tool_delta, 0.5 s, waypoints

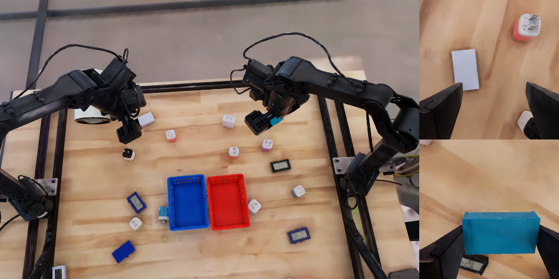R 185 842 361, 2 100 -1, 82 -1 58, 58. L -221 841 361, 32 95 6, 37 -7 -93, 55. Camera 942, 0 94 33, 100 0 0

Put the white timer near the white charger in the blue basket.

R447359499499501432459 L510469528505472493499
